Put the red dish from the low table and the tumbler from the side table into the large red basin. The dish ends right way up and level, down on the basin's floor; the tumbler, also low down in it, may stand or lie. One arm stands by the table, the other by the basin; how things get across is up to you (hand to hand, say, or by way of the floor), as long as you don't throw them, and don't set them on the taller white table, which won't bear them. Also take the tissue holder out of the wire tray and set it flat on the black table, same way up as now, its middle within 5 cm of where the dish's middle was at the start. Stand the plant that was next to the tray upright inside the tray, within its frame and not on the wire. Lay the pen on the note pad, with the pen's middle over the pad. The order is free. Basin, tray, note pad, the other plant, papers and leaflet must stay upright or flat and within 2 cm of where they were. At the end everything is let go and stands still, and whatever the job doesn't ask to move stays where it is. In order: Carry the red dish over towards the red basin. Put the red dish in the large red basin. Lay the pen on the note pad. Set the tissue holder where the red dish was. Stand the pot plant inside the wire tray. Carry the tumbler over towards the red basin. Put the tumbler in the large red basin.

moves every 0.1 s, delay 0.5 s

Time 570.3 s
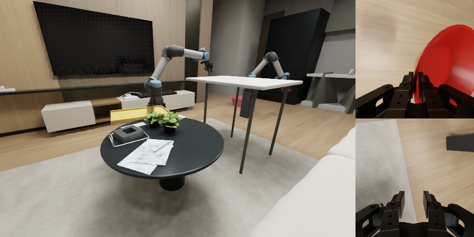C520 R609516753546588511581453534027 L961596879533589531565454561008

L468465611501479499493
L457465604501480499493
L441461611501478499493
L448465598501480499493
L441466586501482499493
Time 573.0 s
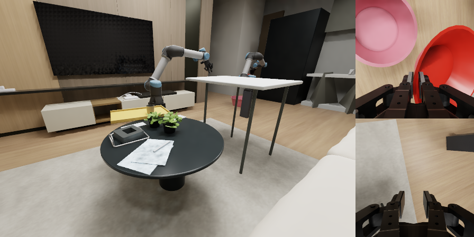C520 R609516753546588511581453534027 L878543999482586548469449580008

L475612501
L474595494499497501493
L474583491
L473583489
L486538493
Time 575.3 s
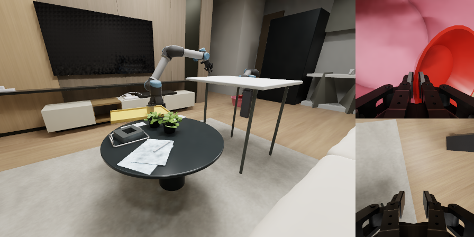C520 R609516753546588511581453534027 L860664999479586546463449578008

hold
hold
hold
hold
hold
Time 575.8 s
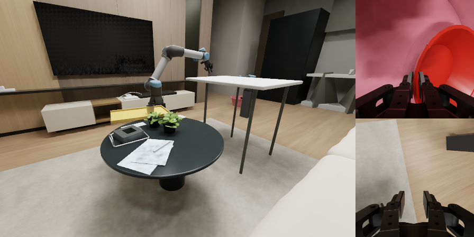C520 R609516753546588511581453534027 L853698999478586546463450578008

hold
L501498500500499500520
L501498500500499500520
L502493498500499500520
L503488495500500500508
L505484493
L505484492
L505487494
L503491496501500500540
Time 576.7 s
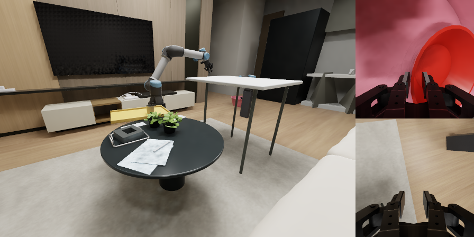C520 R609516753546588511581453534027 L853698999478586545463450578023

L503494498501500500540
L502496498500500500540
L502497499500500500540
L501498499500500500531
L501499500500500500519
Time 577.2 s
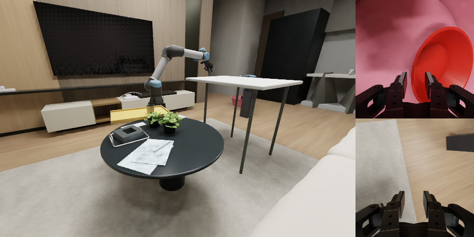C520 R609516753546588511581453534027 L854692999478586545463450578028

L501499499500500500507
hold
hold
hold
hold
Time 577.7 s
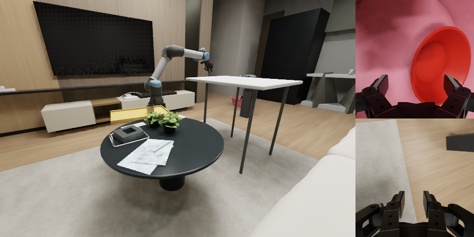C520 R609516753546588511581453534027 L855691999478586546463449578081

L487488510500498500500
L450458533499495500500
L401421556499491500500
L420437542499494500500
L405430537500493501500
L399430529499493501500
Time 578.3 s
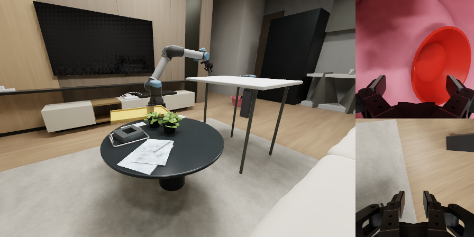C520 R609516753546588511581453534027 L854690999478586546463449578085

L412439524499493501500
L448465510499496500500
L480489502
L484492501
L499501499
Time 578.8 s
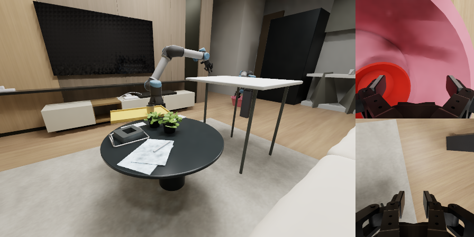C520 R609516753546588511581453534027 L826668999474586543457450575085

hold
hold
hold
R504498493499501500500
R516494472497503500500
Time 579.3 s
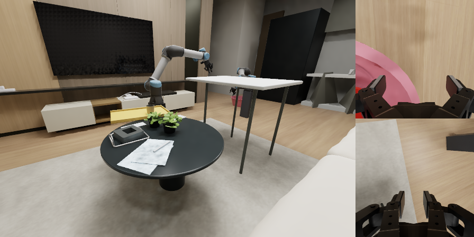C520 R609516753546588511581453534027 L800649999471587540452450572085

R533487441495507501500
R547479407493510502500
R554470376490512503500
R553463348488514505500
R532473395492509503500
R524470381492511504500
R516463351490513507500
R513466369492512506500
